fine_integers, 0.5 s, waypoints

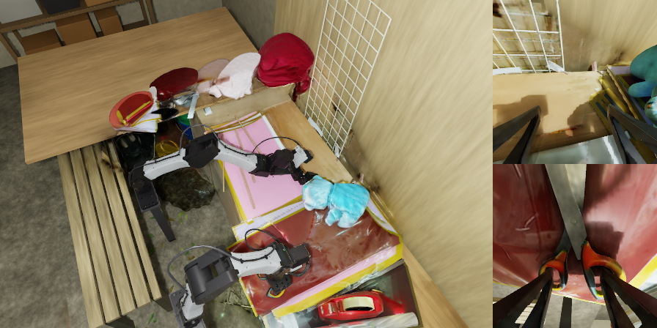R 313 -289 29, -1 1 -100, 11 -99 -1, 67. L 670 48 59, 93 -13 -36, -11 -99 6, 97. Camera 107 -501 1195, 24 50 -83, 90 -43 0
31272,-28866,2885,-31313,-1707,94,6671,66958,4776,5891,24947,-911,17118,9722

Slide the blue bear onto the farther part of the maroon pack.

31267,-28863,2945,-31298,-1662,141,6670,67259,5278,7056,24703,-737,17473,9820
